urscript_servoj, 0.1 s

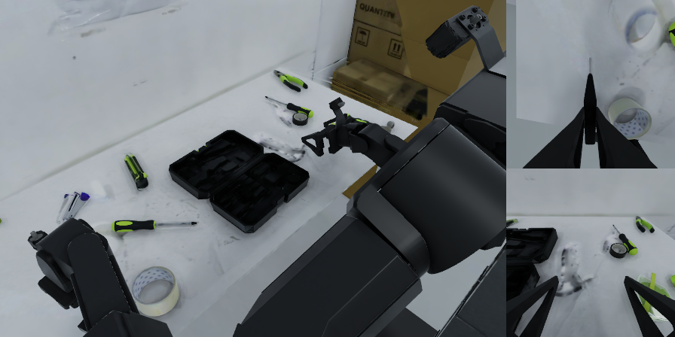R joints 5 5 -1 -105 -5 0 32, 439 -224 66, 93 1 -37, 1 -100 0, 99. L joints 20 -61 -24 90 64 25 -78, 402 481 92, 18 3 -98, 23 -97 1, 15. Camera -56 514 708, 53 -52 -67, -70 -71 0
servoj([0.0863, 0.0829, -0.0104, -1.8355, -0.0901, 0.0015, 0.5513]) # right
rq_move(2) # right
servoj([0.3526, -1.0626, -0.4202, 1.5714, 1.1133, 0.4308, -1.3632]) # left
rq_move(216) # left

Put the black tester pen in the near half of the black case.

servoj([0.0888, 0.0870, -0.0139, -1.8339, -0.0950, 0.0040, 0.5475]) # right
servoj([0.3518, -1.0623, -0.4258, 1.5791, 1.1145, 0.4339, -1.3650]) # left
rq_move(255) # left
